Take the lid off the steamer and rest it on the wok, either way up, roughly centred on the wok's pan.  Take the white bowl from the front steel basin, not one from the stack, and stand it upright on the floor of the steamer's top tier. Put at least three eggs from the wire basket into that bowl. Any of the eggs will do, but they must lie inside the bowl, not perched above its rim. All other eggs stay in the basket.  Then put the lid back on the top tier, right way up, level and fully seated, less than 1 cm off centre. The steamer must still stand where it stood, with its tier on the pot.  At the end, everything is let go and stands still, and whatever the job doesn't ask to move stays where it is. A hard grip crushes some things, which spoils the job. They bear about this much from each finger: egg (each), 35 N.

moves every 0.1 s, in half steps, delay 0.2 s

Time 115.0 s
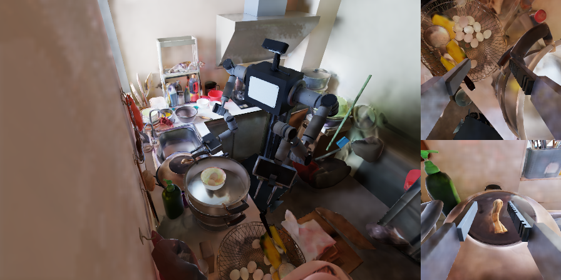C538 R473722492415531459459507591039e527705593 L559696387468586461406478527051e621682441

L513622448492498503500
L500630460495500503500
L489632470495500503500
L488630471495498503500
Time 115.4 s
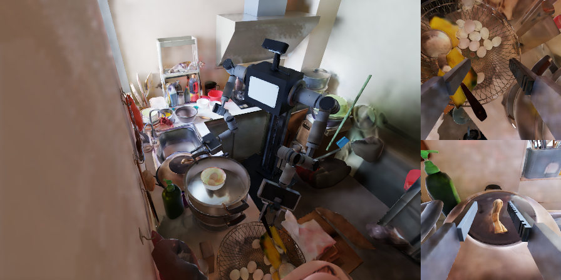C538 R473722492415531459459507591039e527705593 L563720374465582455407475527051e635695445

L485628469495498503500
L480606468
L477586465
L481556470
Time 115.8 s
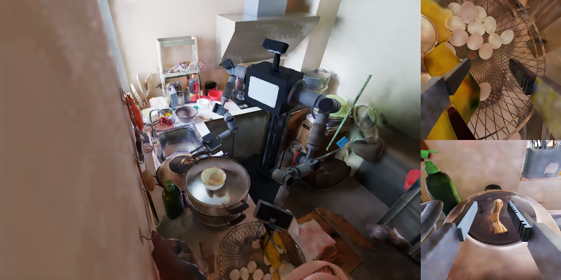C538 R473722492415531459459507591039e527705593 L561748366464579451407475527051e639701450

L483530480
L491514489
L495500496
hold
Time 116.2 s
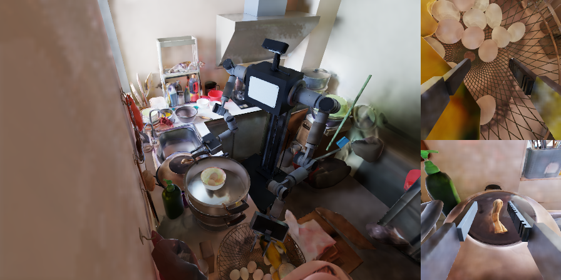C538 R473722492415531459459507591039e527705593 L557759361464579451407475527051e636699449

hold
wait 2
L495512493497500500500
L490522484
L481532476497500503500
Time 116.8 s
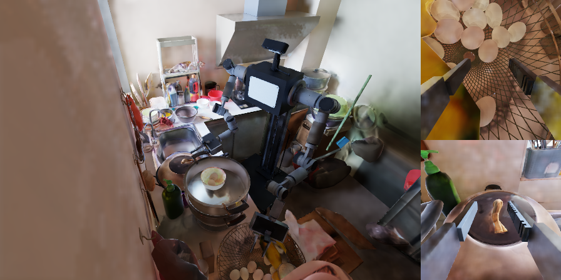C538 R473722492415531459459507591039e527705593 L557760360464579450407475527051e635698449

L476538469496500505500
L481530476
L484520481
L487518484
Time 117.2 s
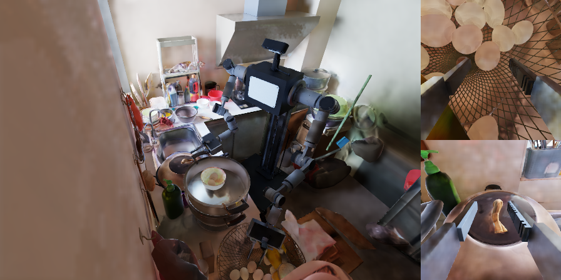C538 R473722492415531459459507591039e527705593 L553767355463577449408474528051e630694446

L488514487
L489512488
L489512488
L492504494
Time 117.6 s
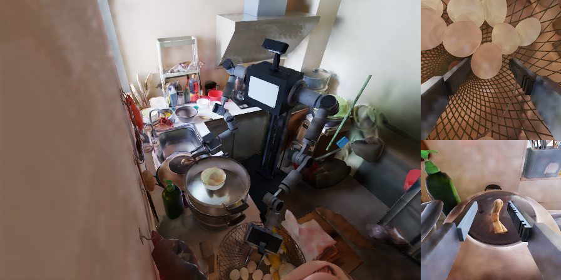C538 R473722492415531459459507591039e527705593 L551771352463577449408474528051e624688444

L491490495e500500500
Le507512504
hold
hold
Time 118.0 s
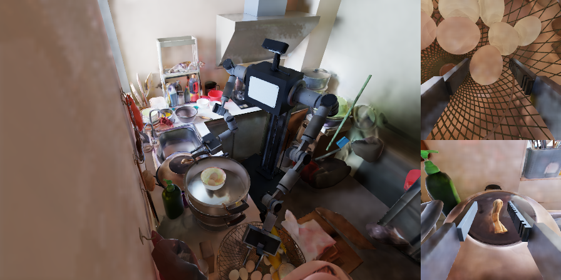C538 R473722492415531459459507591039e527705593 L548772352462577449408473528051e618680441

hold
hold
Le509512502
L500500500499500502494e509512502
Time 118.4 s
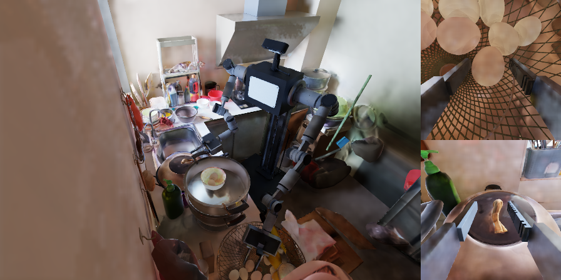C538 R473722492415531459459507591039e527705593 L548773352462577449408473528051e618680441

L503502500498500499494e505510504
L501500498500500500488
L500498500500500500488
L500500500500500500488
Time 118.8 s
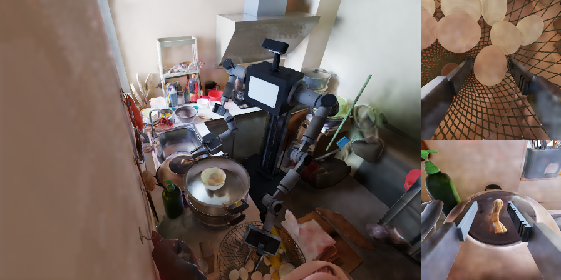C538 R473722492415531459459507591039e527705593 L549773351462577448408474528046e619681441

L499500502500500500488
L500500500500500500494
L500500500500500500494
L499498502500500500494
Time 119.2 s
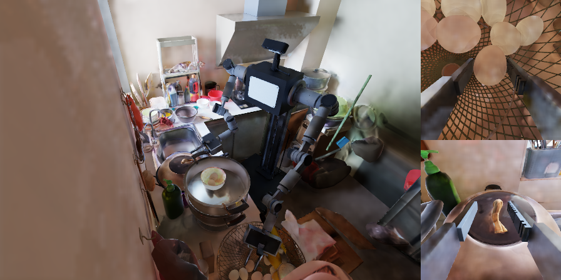C538 R473722492415531459459507591039e527705593 L549773351462577449408473528040e620681441

L500500500500500500504
hold
hold
L508486509
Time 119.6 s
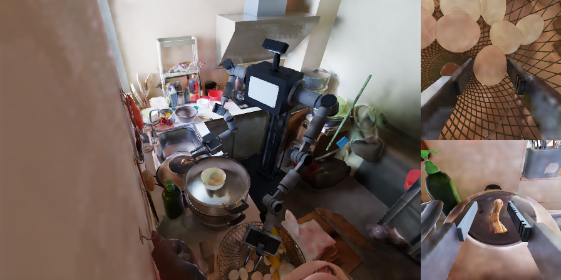C538 R473722492415531459459507591039e527705593 L549773352462577449408473528040e621682441

L516472519
L531456534
L542442549e574572540
L547420559500502497500e568560540
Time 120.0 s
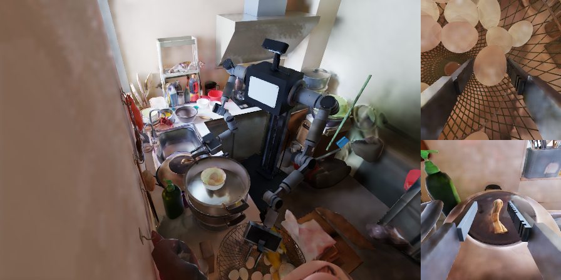C538 R473722492415531459459507591039e527705593 L550767355462577449408473528040e629691443

L547404561500504497500
L538392551500512494500
L527384539501518493500
L518376534499518492500
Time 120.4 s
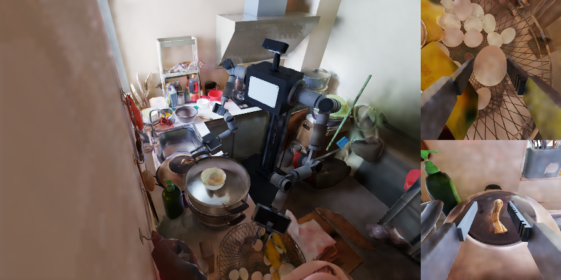C538 R473722492415531459459507591039e527705593 L560747367462577449408475531040e643701448

L517372530499520492500
L507372535498526490500
L499374541498528487500
L483386554499536486500
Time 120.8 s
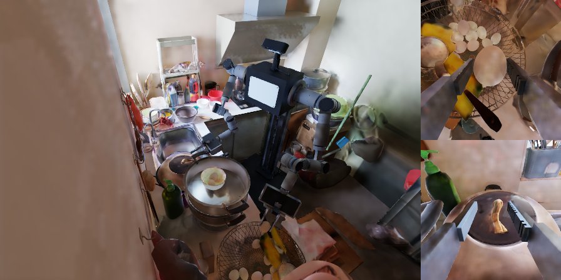C538 R473722492415531459459507591039e527705593 L564720374459580456413481545040e646694440

L468392565499542483500
L451414579498548480500e431428473
L434430586497552479500e422430486
L420452594497554479500
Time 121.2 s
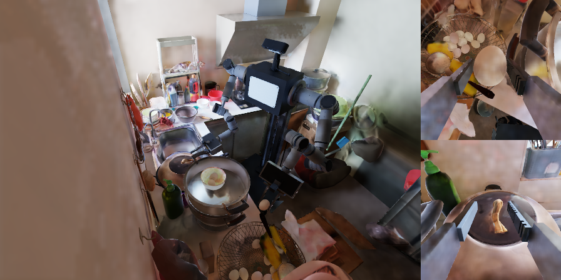C538 R473722492415531459459507591039e527705593 L560697387458585467428492569040e638680431

L413470596497556476500
L408486598497558476500
L406492598498556477500
L410498594498552477500
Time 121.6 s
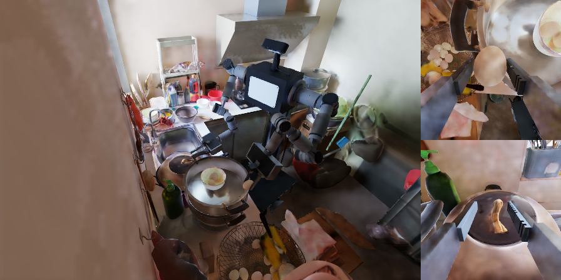C538 R473722492415531459459507591039e527705593 L546689405463590480458503591040e623667430

L411496589498552480500
L425512573500540484500e423454563
L441528557498530487500e438474563
L458558537499520492500
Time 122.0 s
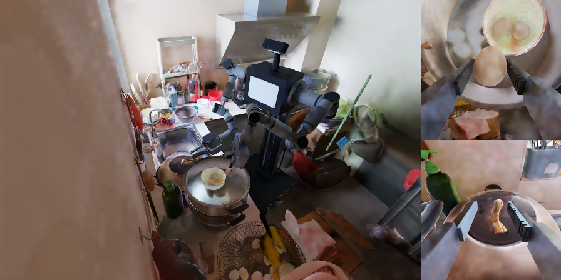C538 R473722492415531459459507591039e527705593 L524689427474596493504508600040e603651439

L466576521500512494500
L479580509500506497500
L489578501
L496560499e501542514
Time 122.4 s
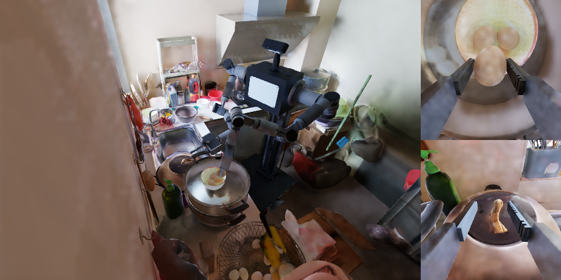C538 R473722492415531459459507591039e527705593 L516702434480598495518508598040e595651448

L500540500e501534514
L499520502
L500506500
hold
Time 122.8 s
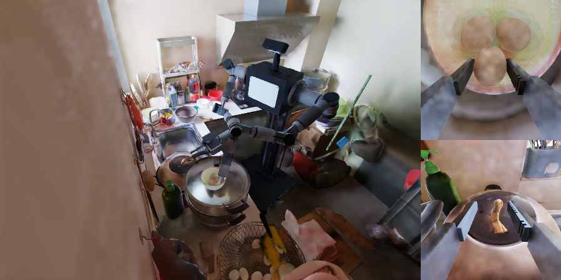C538 R473722492415531459459507591039e527705593 L515714434480598496518508598040e596657451

hold
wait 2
L500500500500500500514
L500500500500500500509
hold
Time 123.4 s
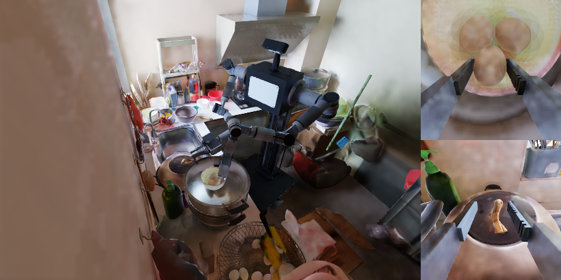C538 R473722492415531459459507591039e527705593 L515714434480598496519508598044e596658451

hold
hold
hold
hold
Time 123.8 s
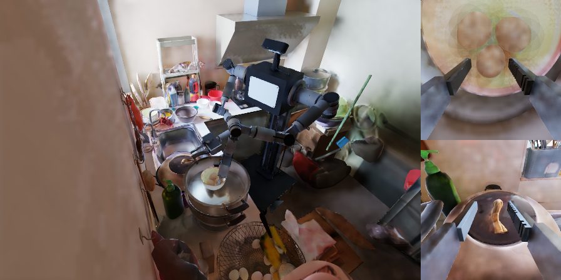C538 R473722492415531459459507591039e527705593 L515714434480598496519508598050e595658451

L503484500
L507468501
L513444500
L517424501500500503500
R481504494 L534412494503498515500e528520474
R462510489 L549408486506496526500
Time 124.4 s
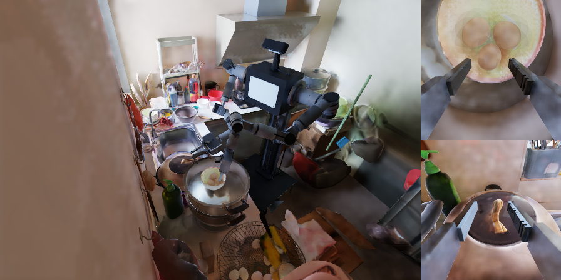C538 R473722492415531459459507591039e527705593 L517705435479598496519508598050e597657449

R445514485 L565412474508496533500
R433516480 L573412467510496538500
R452520485499498502500 L578416461510494538500
R477526493 L579420457510494538500
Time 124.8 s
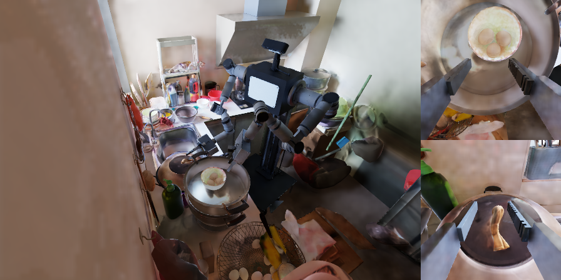C538 R464724489415531458458507591039e524704592 L527684431458591500515507599050e606663441

R490532499 L580424455509494536500
R500532500 L580424455509496536500
R503518500 L568434461508498531500e534512487
R503504500 L557446467506496524500e522506493
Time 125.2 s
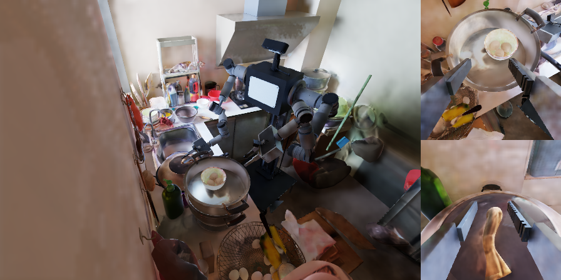C538 R458730488415531458458507590039e521703591 L545666422434575504510503600050e619670434

L538462480504496517500
L524476487502498513500
L512488492500500506500
L503498497
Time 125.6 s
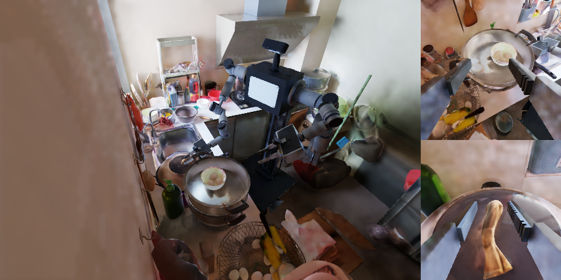C538 R459732488415531458458507590039e522703591 L555655416422562505507500600050e624671432

hold
hold
hold
R500500500500500500460
R500500500500500500460
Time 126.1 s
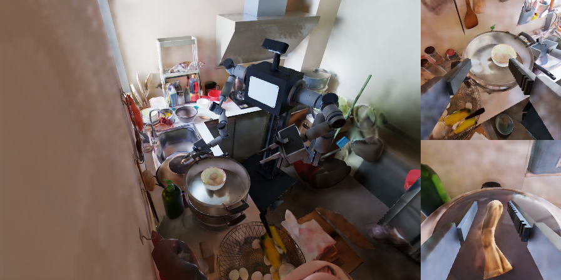C538 R459732488415531458458507590039e522703591 L556654415421561505507500600050e625672432

R500500500500500500472
R500500500500500500480
R500500500500500500480
R500500500500500500480
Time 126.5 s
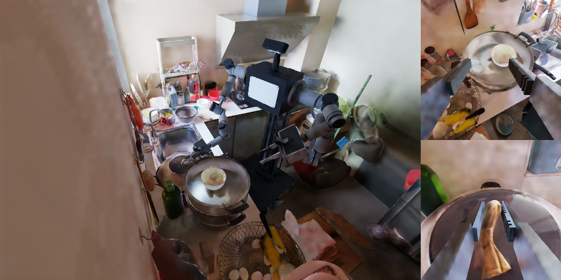C538 R458732488415531458458507590021e521703591 L556654415421561505507500600050e625672432

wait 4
R496482505502500501490
R492466509502500504490
R490452521503500508490
R487436528504500511490
R489448546502496507490
R494462566500494503490
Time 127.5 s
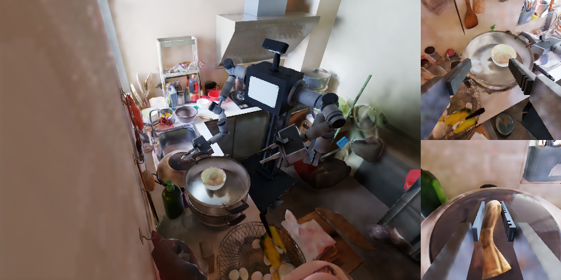C538 R458725492414529458457503590021e519704595 L556654415421561505507500600050e625672432

R497464581502492501490
R497456587502488501490
R500440568500488503490
R501426548500488503490
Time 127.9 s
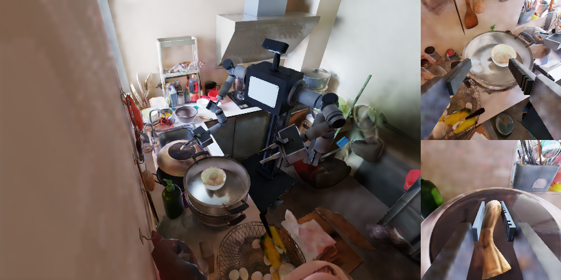C538 R457716506416528453452501588021e514709608 L556654415421561505507500600050e625672432

R506402524499484502490
R507386511500484500490
R509376505497484500490
R510374503497482500490
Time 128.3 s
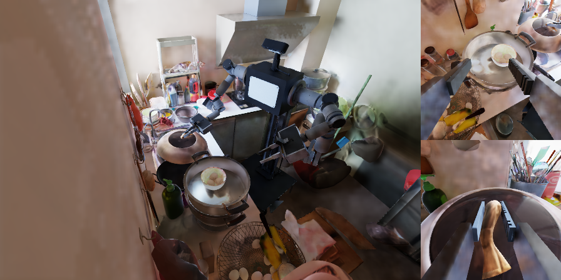C538 R458698515421528445443500582021e506709618 L556654415421561505507500600050e625672432

R513380498499482502490
R515388489499482502490
R525412471497482500490
R532432456497482500490
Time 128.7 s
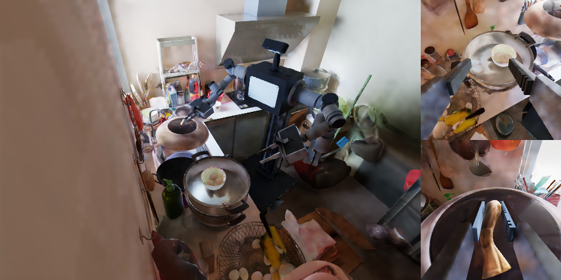C538 R461673515430528435432500573020e497701610 L556654415421561505507500600050e625672432

R543458431500480500490
R550472414499480502490e532488444
R559488403499480502490e548498444
R564498394500480500490
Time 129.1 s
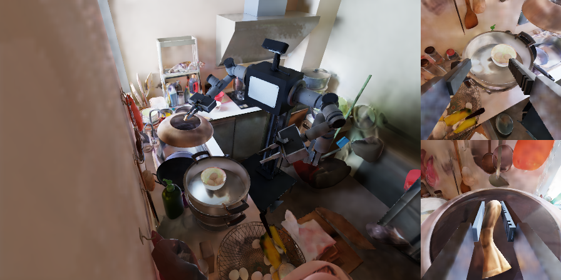C538 R468661503440528425422500563021e495693599 L556654415421561505507500600050e625672432

R564502391498480499490
R562498393497480500490
R562498393499480502490e549486452
R564498391499480502490e556486450
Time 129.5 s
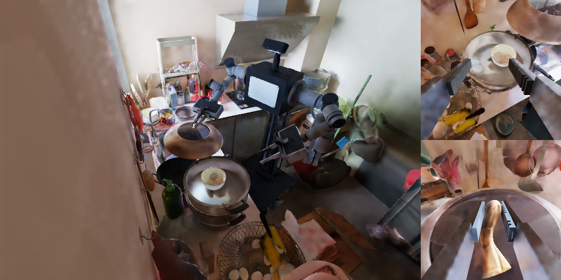C538 R481662480452528417414501551021e503691589 L556654415421561505507500600050e625672432

R567498394497480500490
R564498394497480500490
R564498391499480502490
R565496393499480502490e553458448
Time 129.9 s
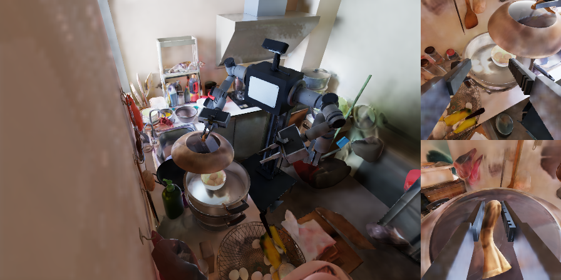C538 R495663457465528411407501537021e512687579 L556654415421561505507500600050e625672432

R559496403497482500490e559460453
R557500412498484499490
R542516436500488500490
R530526455497492500490
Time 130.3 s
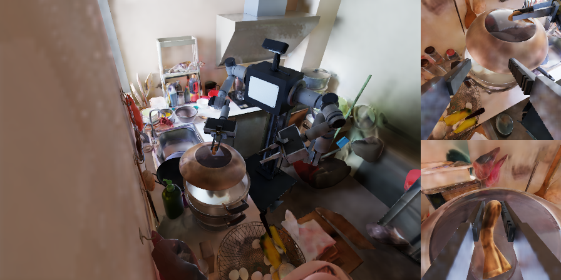C538 R507665434477528407403500524021e520678569 L556654415421561505507500600050e625672432

R515534476e529504496
R505530491e530514502
R504514495
hold
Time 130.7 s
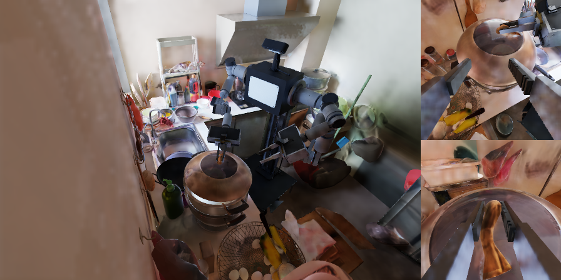C538 R513672426482528406402500519021e524675566 L556654415421561505507500600050e625672432

R501492498
R500494500
R500494500
R501496498
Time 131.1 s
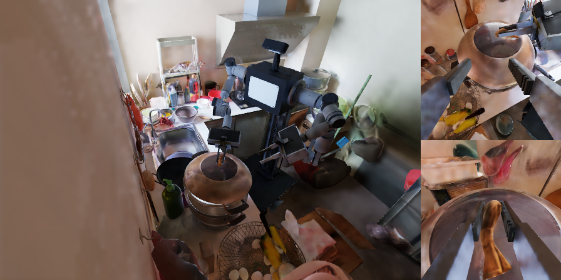C538 R513673426482528406402500519021e526676566 L556654415421561505507500600050e625672432

hold
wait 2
R493510505
R485520508
R489526507
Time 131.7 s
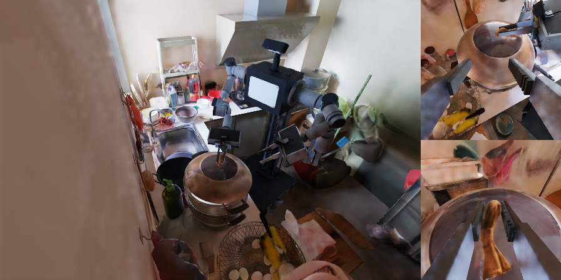C538 R513673426482527406402500519021e526676567 L556654415421561505507500600050e625672432

R495526503
R500524500
R500524500e517512504
R500516500e516508503
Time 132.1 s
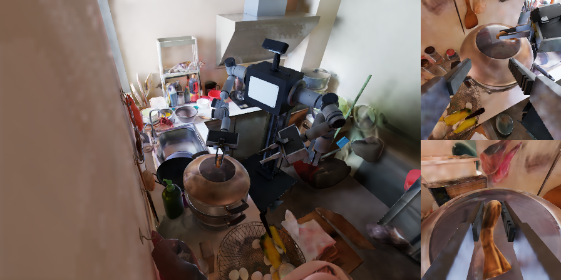C538 R511678427482527405402501519021e526679568 L556654415421561505507500600050e625672432

R502508501
R502506501
R502506501
R500506500
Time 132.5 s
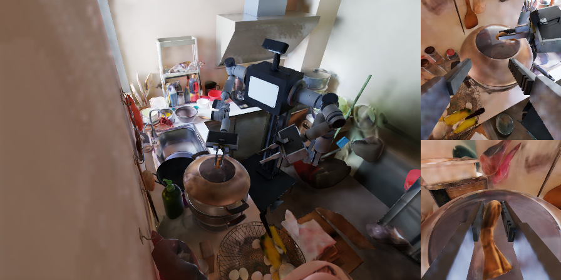C538 R511678427482525405402502519021e527680569 L556654415421561505507500600050e625672432

R500506500
R499504502
R500502500502498501525
R500502500502498501525
R499502502500500497519
R500500500498500499506
hold
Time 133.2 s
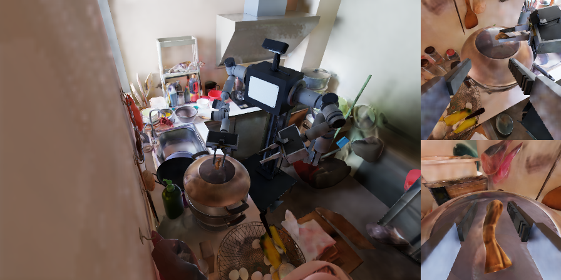C538 R511679427482526405402500518042e527680569 L556655415421561505507500600050e625672432

hold
hold
R502486507
R502470513
R505460528
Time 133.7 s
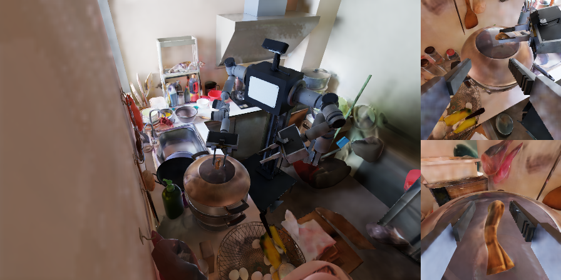C538 R511678427483526405402500518044e527680569 L556655415421561505507500600050e625672432

R506456542
R510460553
R511464562e521528518
R507474548e521520513
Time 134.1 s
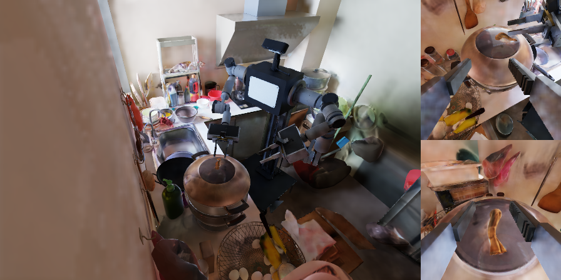C538 R513669434483526405402500518044e528683571 L556655415421561505507500600050e625672432

R505484531
R503492515
hold
hold
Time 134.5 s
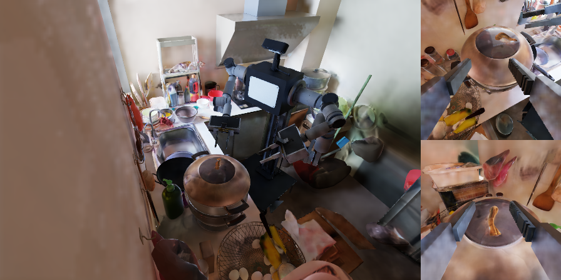C538 R514664443483525405402500518044e530687573 L556655415421561505507500600050e625672432

hold
hold
hold
hold
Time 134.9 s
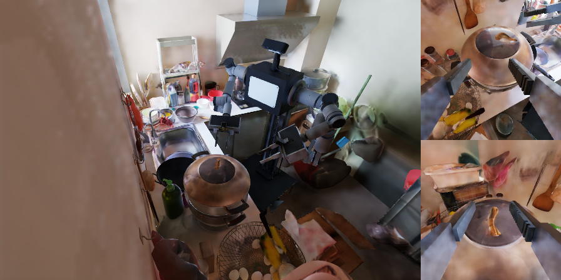C538 R514663444483525405402500518044e530687573 L556655415421561505507500600050e625672432

hold
hold
hold
hold
